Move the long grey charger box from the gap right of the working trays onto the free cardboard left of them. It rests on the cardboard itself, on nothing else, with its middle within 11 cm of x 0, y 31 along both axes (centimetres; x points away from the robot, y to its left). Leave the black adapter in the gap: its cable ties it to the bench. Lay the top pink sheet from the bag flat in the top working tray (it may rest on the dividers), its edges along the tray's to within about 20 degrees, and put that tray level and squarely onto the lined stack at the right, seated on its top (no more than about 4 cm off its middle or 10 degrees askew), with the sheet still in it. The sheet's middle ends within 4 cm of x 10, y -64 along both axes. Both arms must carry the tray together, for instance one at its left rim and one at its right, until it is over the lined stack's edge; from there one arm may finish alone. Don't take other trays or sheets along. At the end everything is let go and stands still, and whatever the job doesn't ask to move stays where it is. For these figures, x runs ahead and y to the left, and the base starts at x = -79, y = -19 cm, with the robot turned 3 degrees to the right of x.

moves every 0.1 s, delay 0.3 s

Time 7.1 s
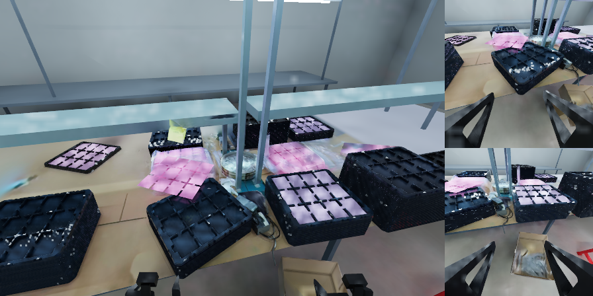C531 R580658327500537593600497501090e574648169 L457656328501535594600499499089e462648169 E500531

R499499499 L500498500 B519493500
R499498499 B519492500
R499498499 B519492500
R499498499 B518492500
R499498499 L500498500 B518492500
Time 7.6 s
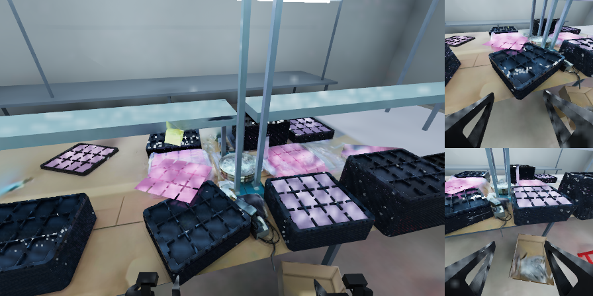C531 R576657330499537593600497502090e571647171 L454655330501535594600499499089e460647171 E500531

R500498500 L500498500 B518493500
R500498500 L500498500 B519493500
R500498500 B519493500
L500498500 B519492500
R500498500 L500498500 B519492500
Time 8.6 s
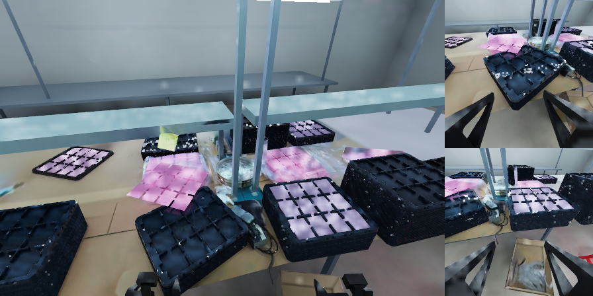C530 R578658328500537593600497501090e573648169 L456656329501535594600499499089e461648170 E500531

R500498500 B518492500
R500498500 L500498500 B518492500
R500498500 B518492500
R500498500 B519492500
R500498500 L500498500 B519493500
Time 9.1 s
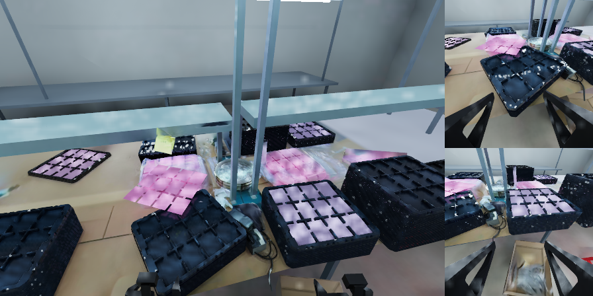C531 R576656327500537593600497501090e570646169 L454654328502535594600499499089e458646169 E500531

R500498500 L500498500 B519493500
R500498500 L500498500 B519493500
R500498500 L500498500 B519492500
R500498500 L500498500 B519492500
R500498500 L500498500 B519492500
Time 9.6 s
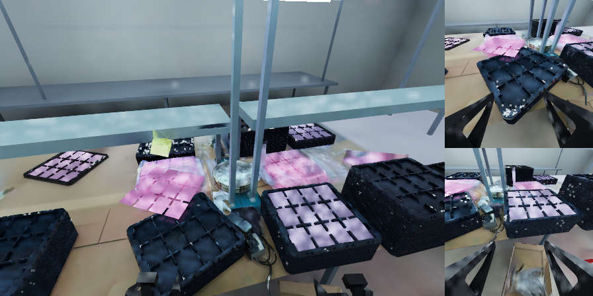C531 R578657328500537593600497501090e572648169 L456656330502535594600499498089e460648170 E500531

R500498500 L500498500 B519492500
R500498500 L500498500 B519492500
R500498500 L500498500 B519492500
R500498500 L500498500 B518493500
R500498500 L500498500 B518493500
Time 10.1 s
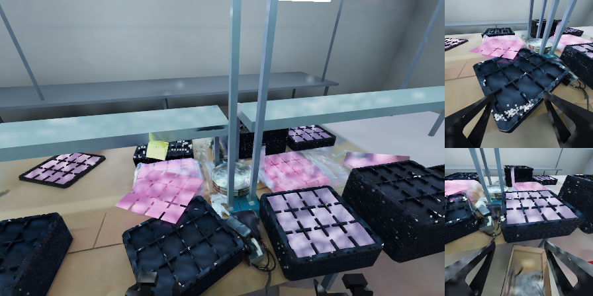C531 R580657328499537593600497502090e575648169 L458656328501535594600499499089e463648169 E500531

R500498500 L500498500 B518493500
R500498500 L500498500 B519493500
R500498500 L500498500 B519492500
R500498500 L500498500 B519492500
R500498500 L500498500 B519492500
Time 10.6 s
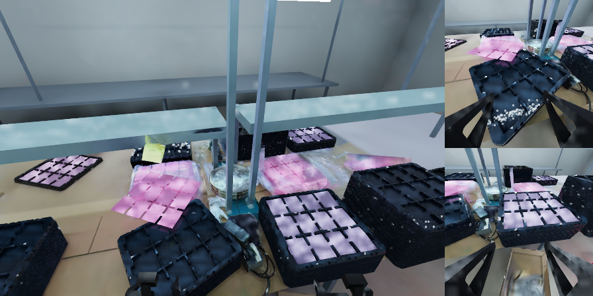C531 R578657328499537593600497502090e572647169 L455655328501535594600499499089e460647169 E500531

R500498500 B519492500
R500498500 L500498500 B519492500
R500498500 L500498500 B519493500
R500498500 B519493500
R500498500 B519493500
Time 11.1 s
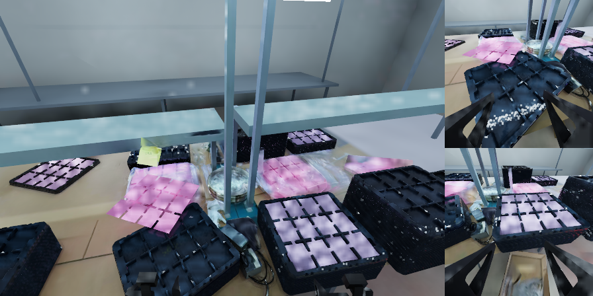C531 R577657326500537593600497501090e571648167 L455656326501535594600499499089e460648167 E500531

R500498500 L499498501 B519492500
L500498500 B519492500
R500498500 B518492500
R500498500 L500498500 B518492500
L500498500 B518493500
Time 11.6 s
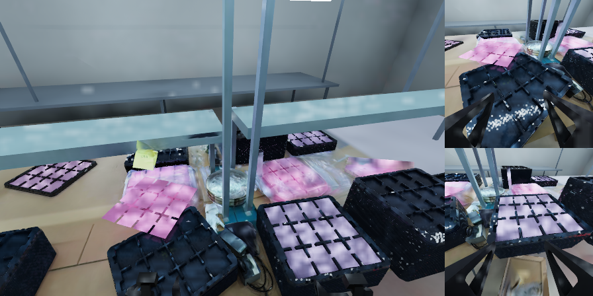C531 R580657327501537593600497500090e572647168 L458655329503535594600499497089e460647170 E500531

L500498500 B519493500
R500498500 L500498500 B519493500
L500498500 B519492500
L500498500 B519492500
L500498500 B514494500
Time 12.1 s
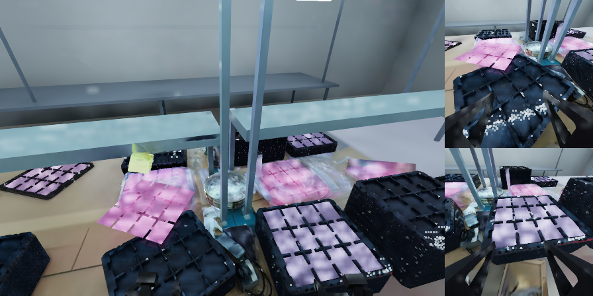C531 R577656327500537593600497501090e571646168 L455654328502535594600499498089e459646169 E500531

L500498500 B510496500
R500498500 B505497500
R500498500 L500498500
L500498500
R500498500 L500498500
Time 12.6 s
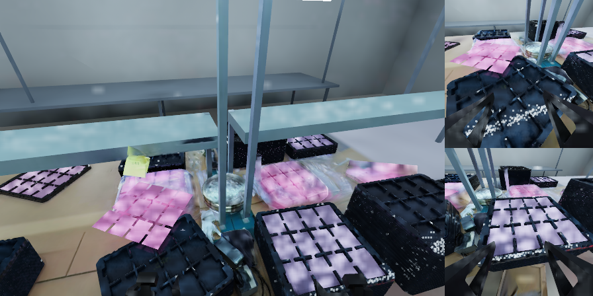C531 R578660332499537593600497502090e573651173 L456659332501535594600499499089e461651173 E500532

L500498500 E499596
R500498500 L500498500 E499596
R500498500 L500498500 E500554
L500498500 E500508
R500498500 L500498500
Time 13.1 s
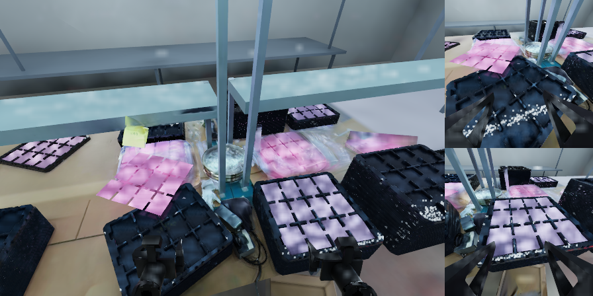C539 R577656325500537593600497501090e571646166 L455654326501535594600499499089e460646167 E500540

R500498500 L500498500
R500498500 L502498502500502501500
R500498500 L504498504499505503500
R500498500 L508499507499510505500
R500498500 L510499510499513508500
L514500513498517511500
R500498500 L516501515498519512500
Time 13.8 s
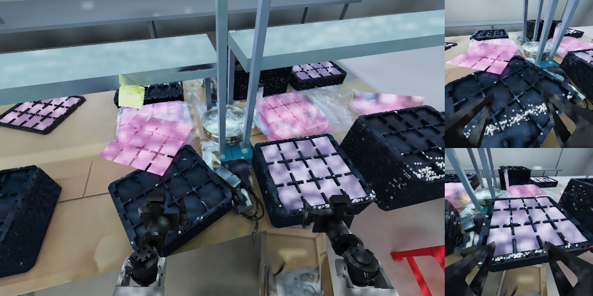C550 R578654324498537593600497503090e574644165 L457652324504535594600501496089e459645165 E500550

R500498500 L509499512499514508500
R500498500 L507499512499514509500
L509500509498512507500
R500498500 L514502512497516510500
L507498512499512509500
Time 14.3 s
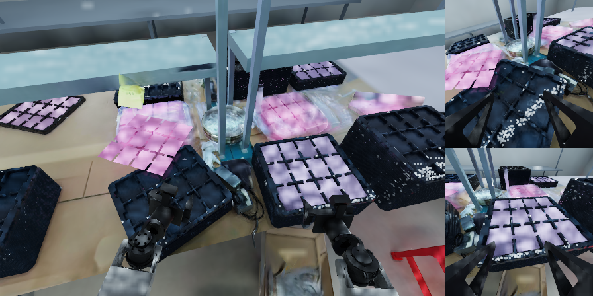C550 R578654324498536593600497503090e574644165 L464652330523539589594515470089e439646174 E500550

R500498500 L510498514499516510500
R500498500 L508499510499513508500
L513501513498516510500
L506498512499512509500
L509498514499515510500
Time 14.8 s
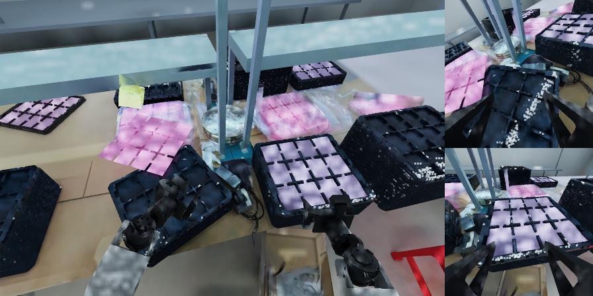C550 R578654324498536593600497503090e574644165 L471654334539546580581524447089e424644186 E500550

L504498513500511508500
L509500514499514509500
L506497512500512508500
L511497513499515508500
L506496514500513508500
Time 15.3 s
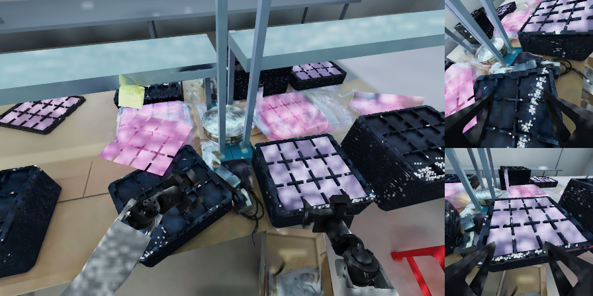C550 R578654324498536593600497503090e574644165 L477655338550555568562532428089e410640202 E500550

L507498516500514509500
L506496514500513508500
L508496515499514509500
L506496515500512508500
L509496516500514509500
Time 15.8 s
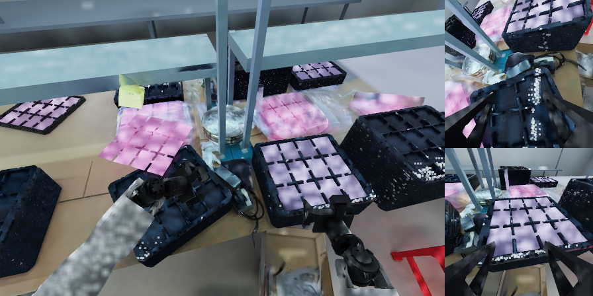C550 R578654324498536593600497503090e574644165 L483656342557563553538536415089e403636218 E500550

L508496515500513508500
R500498500 L510497516499515509500
L507496516500513508500
L509497517500514509500
L508497514500513507500
